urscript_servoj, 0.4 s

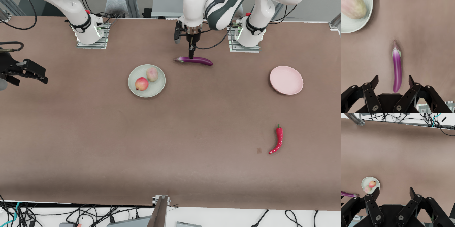R joints 14 6 -5 -87 2 91 4, 571 -427 442, -5 2 -100, 7 -100 -2, 89. L joints -27 2 -39 -148 10 144 22, 174 144 105, 1 9 -100, -99 13 0, 88. Camera 838 25 932, -32 0 -95, -2 100 0
servoj([0.2396, 0.1042, -0.0817, -1.5225, 0.0311, 1.5909, 0.0657]) # right
rq_move(0) # right
servoj([-0.4674, 0.0409, -0.6722, -2.5853, 0.1683, 2.5136, 0.3911]) # left
rq_move(3) # left

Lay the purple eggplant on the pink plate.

servoj([-0.4652, -0.0566, -0.6770, -2.6869, 0.0541, 2.5505, 0.5118]) # left
rq_move(1) # left
